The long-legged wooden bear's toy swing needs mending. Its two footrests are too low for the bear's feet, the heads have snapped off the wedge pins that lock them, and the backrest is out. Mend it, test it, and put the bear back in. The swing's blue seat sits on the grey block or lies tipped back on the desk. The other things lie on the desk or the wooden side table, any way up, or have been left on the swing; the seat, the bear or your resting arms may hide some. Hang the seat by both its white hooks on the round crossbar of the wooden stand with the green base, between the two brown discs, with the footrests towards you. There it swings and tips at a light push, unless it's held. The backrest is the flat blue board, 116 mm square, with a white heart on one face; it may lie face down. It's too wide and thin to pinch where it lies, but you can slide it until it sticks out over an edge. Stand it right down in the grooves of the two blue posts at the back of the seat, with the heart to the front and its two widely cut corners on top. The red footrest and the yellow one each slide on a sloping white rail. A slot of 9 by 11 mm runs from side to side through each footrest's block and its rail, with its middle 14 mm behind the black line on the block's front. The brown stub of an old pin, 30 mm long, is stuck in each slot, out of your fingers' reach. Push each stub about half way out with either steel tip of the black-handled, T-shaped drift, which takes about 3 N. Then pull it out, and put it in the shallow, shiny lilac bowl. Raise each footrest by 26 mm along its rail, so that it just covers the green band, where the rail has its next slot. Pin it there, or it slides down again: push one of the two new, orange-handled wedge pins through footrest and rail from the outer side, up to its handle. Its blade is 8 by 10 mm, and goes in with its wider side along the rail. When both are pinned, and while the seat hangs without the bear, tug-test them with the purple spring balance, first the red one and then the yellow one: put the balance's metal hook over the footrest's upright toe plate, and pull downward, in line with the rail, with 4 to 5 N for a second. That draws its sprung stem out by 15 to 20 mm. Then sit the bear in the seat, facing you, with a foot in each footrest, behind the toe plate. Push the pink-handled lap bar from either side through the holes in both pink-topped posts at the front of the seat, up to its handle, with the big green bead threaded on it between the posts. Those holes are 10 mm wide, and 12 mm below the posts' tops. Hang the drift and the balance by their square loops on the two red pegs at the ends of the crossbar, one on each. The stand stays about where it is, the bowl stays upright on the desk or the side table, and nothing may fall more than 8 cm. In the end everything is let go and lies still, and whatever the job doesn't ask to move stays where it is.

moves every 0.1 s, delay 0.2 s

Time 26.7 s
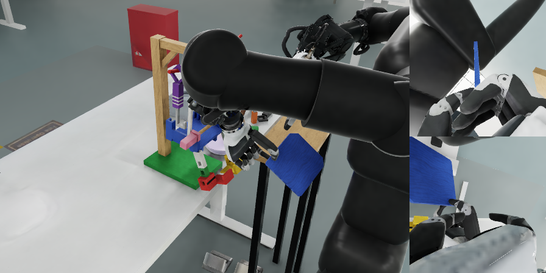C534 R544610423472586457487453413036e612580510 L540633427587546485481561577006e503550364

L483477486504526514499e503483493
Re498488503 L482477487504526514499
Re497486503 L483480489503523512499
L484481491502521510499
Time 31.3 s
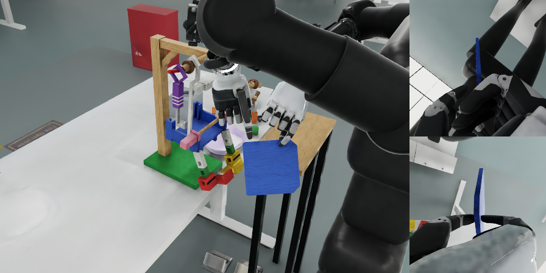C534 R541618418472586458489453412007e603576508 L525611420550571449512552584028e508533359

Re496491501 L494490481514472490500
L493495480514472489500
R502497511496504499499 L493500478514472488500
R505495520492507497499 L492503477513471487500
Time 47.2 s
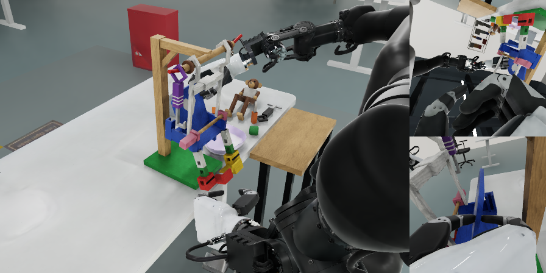C534 R496615474457532415415519550007e604578508 L512619383532506595409529529029e533545300

R499475501
R500477501501500502499
R500479502502501503499
R500488503505501508499
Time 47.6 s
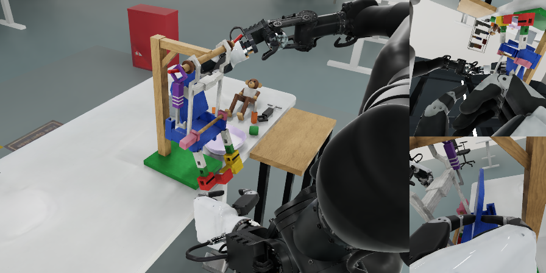C534 R496605474457532416415518550007e605575509 L512619383532506595409529529029e533545300

R500493503509501512499
R501500503510502513499
R502501503510502513499
R502502502508501511499
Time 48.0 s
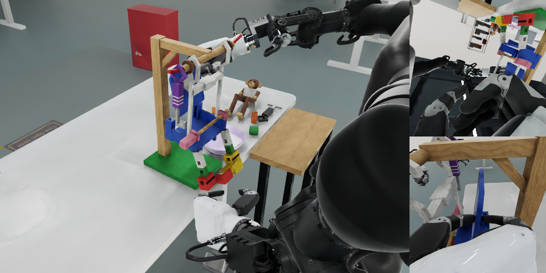C534 R495601476450534420415498553007e607575510 L512619383532506595409529529030e533545300

R502503502507501509499
R502507501504501506499
R502511500502500502499
R501509500
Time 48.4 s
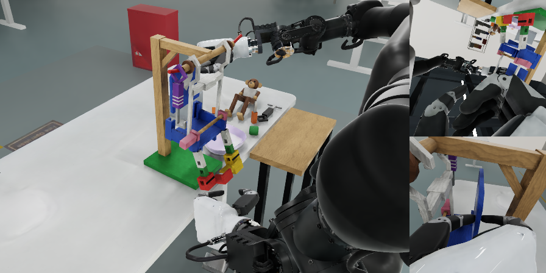C534 R495601477444535425418481553007e609577510 L512619383532506595409529529030e533545300

R501504500
R501502499
R501502499
R501502500
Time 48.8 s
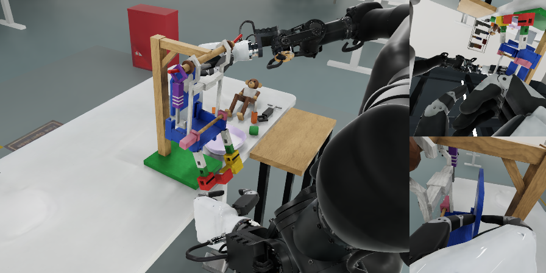C534 R496603477444535425417481553007e609578510 L512619383532506595409529529030e533545300

R501502500
R501502500
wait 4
R500501499499501501499
R500502498
R500503496499500501499
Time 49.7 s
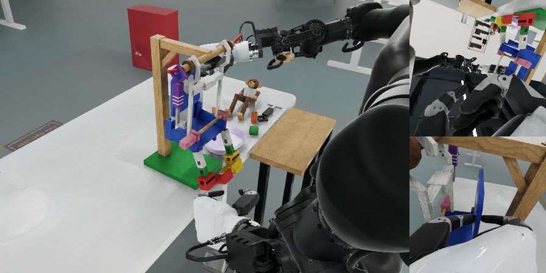C534 R496603477443535426418480554007e609578509 L512619383532506595409529529030e533545300

R499502496499501502499
R499502498
R500503499
R500502500
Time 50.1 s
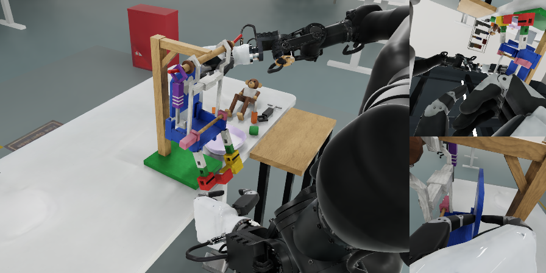C534 R496604476442533426419480555007e609580509 L512619383532506595409529529030e533545300

R500503500
R499503500
R499503500
R499503500
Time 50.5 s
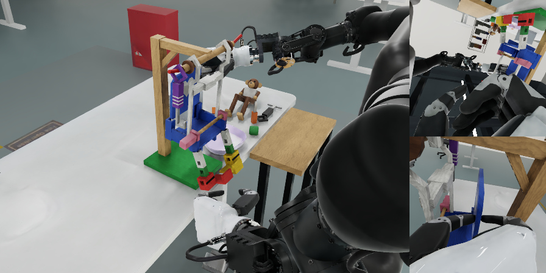C534 R496605476442533425419480554007e609580509 L512619383532506595409529529030e533545300

R500503500
R500502501
hold
hold
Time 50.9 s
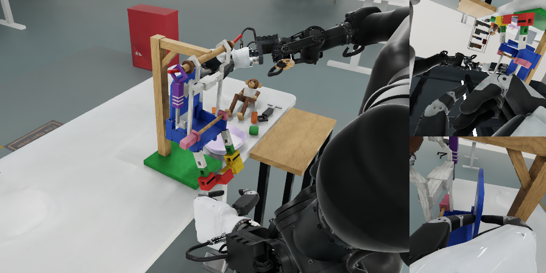C534 R496606476442533425419480554007e609581509 L512619383532506595409529529030e533545300

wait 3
R499502500
R499503500
R500505500
R500505500
R500504500
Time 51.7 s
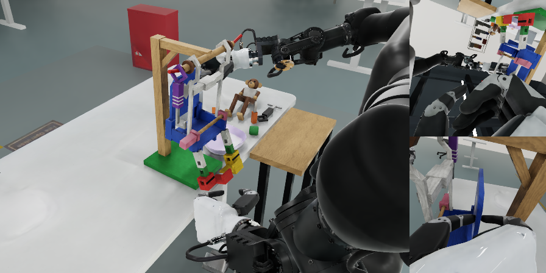C534 R495607476442533425419480554007e608581508 L512619383532506595409529529030e533545300

hold
hold
hold
R499503501
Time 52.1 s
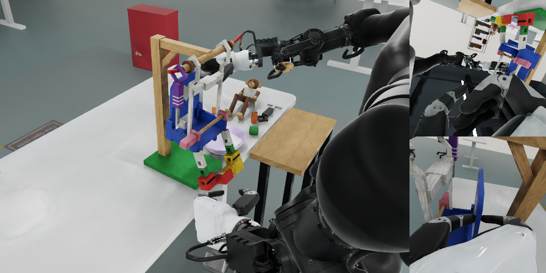C534 R495608476442533425419480555007e608582508 L512619383532506595409529529030e533545300

R499506501
R500507500
R500507500
R499507501
R499506501
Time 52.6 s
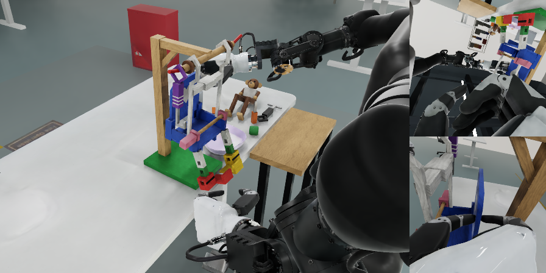C534 R495610476442533426419480555007e608583508 L512619383532506595409529529030e533545300

R500507500
R500507500
R500506500
R499506501
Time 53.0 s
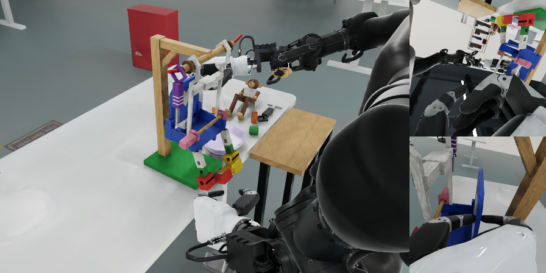C534 R495613476442533426419480555007e607584507 L512619383532506595409529529030e533545300

R499507501
R500507500
R500506500
R500506500
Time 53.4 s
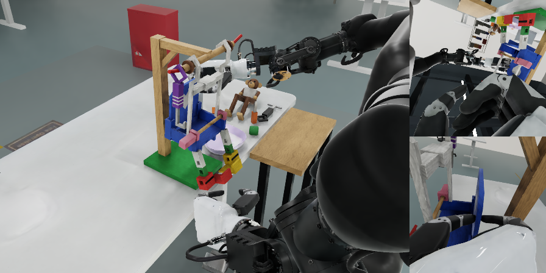C534 R495615476442533426419480555007e607585506 L512619383532506595409529529030e533545300

R500505500
R500505500
R499504500
R500504500
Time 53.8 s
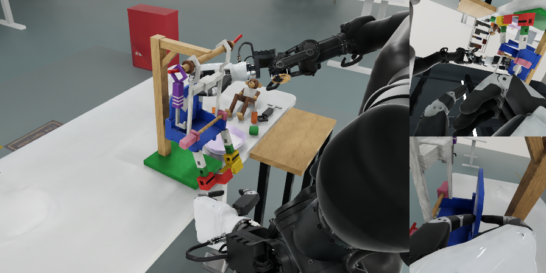C534 R495617476442533426419480555007e607586506 L512619383532506595409529529030e533545300

R500502500
R500502500
hold
R500500500
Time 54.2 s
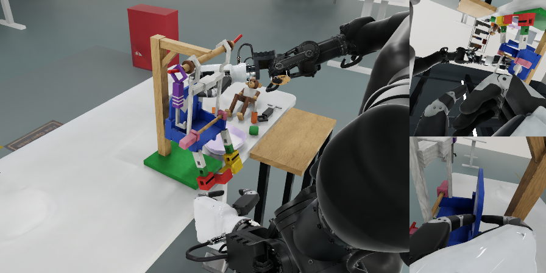C534 R494617476442532425419479555007e606587505 L512619383532506595409529529030e533545300

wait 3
R500500500500500500535
R500500500500500500535
R500500500500500500521
R500500500500500500506
hold
hold
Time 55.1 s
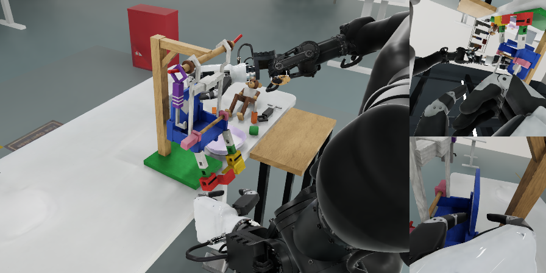C534 R494618476442533426419480555027e606587505 L512619383532506595409529529030e533545300

hold
hold
hold
hold
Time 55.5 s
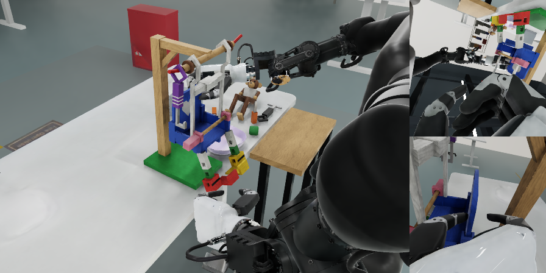C534 R494618476442533426419480555028e608586506 L512619383532506595409529529030e533545300

hold
R506496509
R513493517
R519494526501501500500
R522498527503501498500
R529509534506503494500
R534518539510504492500
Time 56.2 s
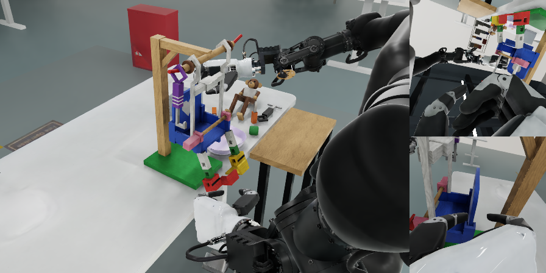C534 R501616484442535426418480554028e614583509 L512619383532506595409529529030e533545300

R539524544512505490500
R541522546512506490500
R542520548512506490500
R542519547512505490500
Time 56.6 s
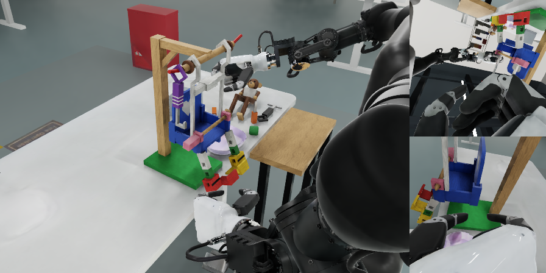C534 R516624501443553437419481556028e624577513 L512619383532506595409529529030e533545300

R542519546512505489500
R543521545513505489500
R543525542514504489500
R542530540514503488500
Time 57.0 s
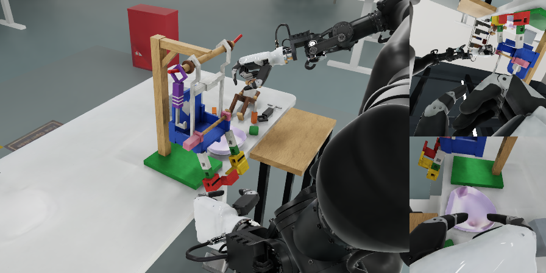C534 R532632519449571451420482558028e634571514 L512619383532506595409529529030e533545300

R539537537514502487500
R537541534514502486500
R530542527512502488500
R523541521510501490500
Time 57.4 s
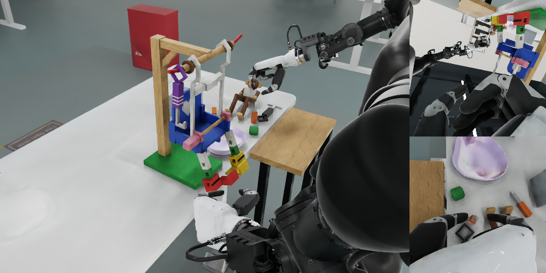C534 R548646534463588469419485556028e637570514 L512619383532506595409529529030e533545300

R515534514506501492500
R510525510504501494500
R504512505502500497500
R502505501
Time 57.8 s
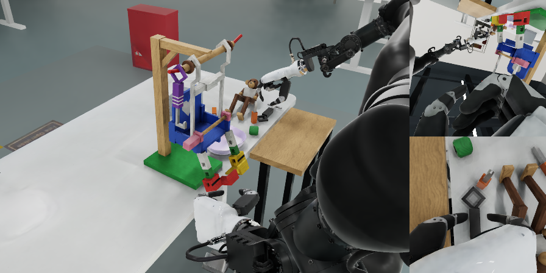C534 R555659541473594480418488556028e635573514 L512619383532506595409529529030e533545300

hold
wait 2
R499510498
R498518497
R498521496
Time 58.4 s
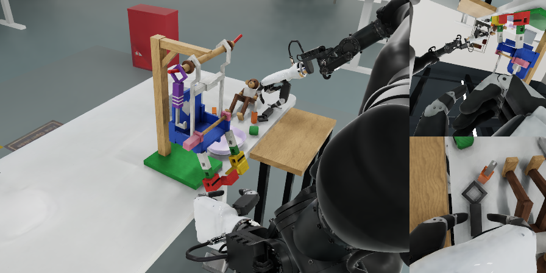C534 R555661542473594480418489556028e634575513 L512619383532506595409529529030e533545300

R499519496
R499514497
R499511498
R499505499500500501468
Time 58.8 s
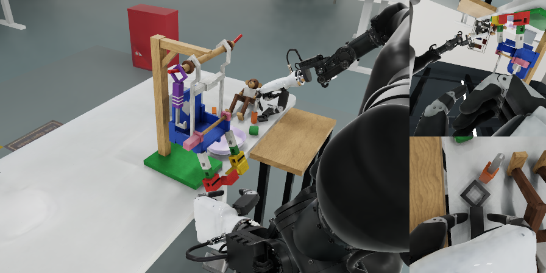C534 R555669540474594480418489556028e631580512 L512619383532506595409529529030e533545300

R500502499500500500468
R500500500500500500487
R500500500500500500487
R500500500500501500487
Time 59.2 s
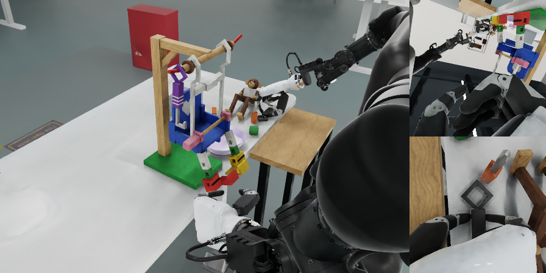C534 R555670540473594480418489556019e631581512 L512619383532506595409529529030e533545300

hold
hold
hold
hold
R504493501 L502499503501500494500
